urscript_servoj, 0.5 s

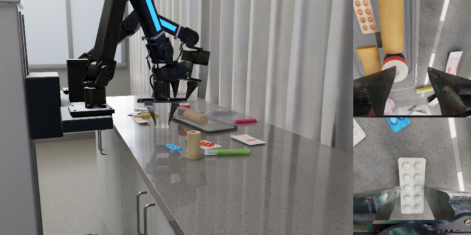R joints 24 107 43 -25 -1 -49, 237 -150 54, 0 0 -100, -95 32 0, 43. L joints -23 143 116 -74 5 -120, 392 67 108, -20 -2 -98, -97 -13 20, 53. Camera -118 -1252 311, 34 92 -20, 94 -35 0
servoj([0.4131, 1.8679, 0.7497, -0.4407, -0.0184, -0.8593]) # right
rq_move(125) # right
servoj([-0.4002, 2.4927, 2.0223, -1.2920, 0.0797, -2.1008]) # left
rq_move(95) # left

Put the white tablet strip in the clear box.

servoj([0.4264, 1.8697, 0.8092, -0.4942, -0.0138, -0.8911]) # right
rq_move(173) # right
servoj([-0.4387, 2.1619, 1.3904, -0.9110, 0.0514, -2.1524]) # left
rq_move(83) # left
